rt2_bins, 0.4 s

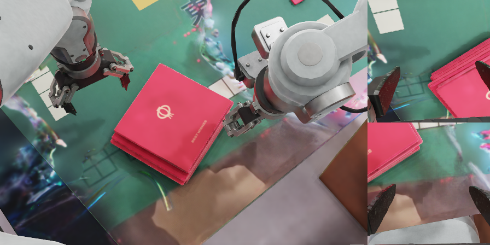R 324 -121 76, 12 -2 -99, -19 -98 0, 85. L 512 57 72, -10 -3 -99, -18 -98 5, 85. Camera 121 186 999, 28 -22 -94, -61 -79 0

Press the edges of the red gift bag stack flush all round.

0 160 101 134 131 139 70 40 95 158 134 127 120 70 41
